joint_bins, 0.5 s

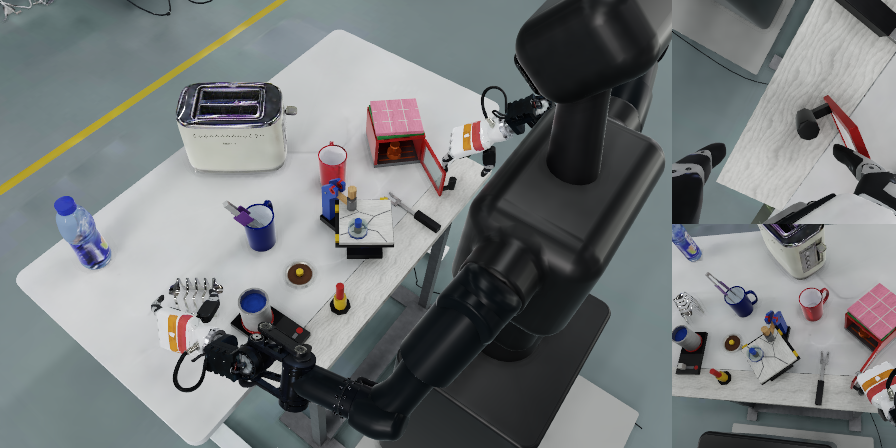R joints 47 -72 -13 123 -114 -9 -30, 258 -275 85, -3 4 -100, 87 50 -1, 78, tips -15 82 203, -18 182 213, -23 117 143, -43 121 142, -62 127 142. L joints -10 20 -91 -67 88 -3 9, 499 400 125, 59 -69 -42, 76 65 0, 89, tips -1 93 182, 5 205 188, 14 135 130, 34 139 128, 53 146 127. Camera -84 644 1135, 37 -46 -81, -78 -63 0

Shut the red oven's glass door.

126 176 162 124 139 176 85 206 128 128 128 128 128 128 128 128 128 128 128 128 128 128 128 128 128 128 128 128 128 128 254 128 128 128 128 128 128 128 128 128 128 128 128 128 128 128
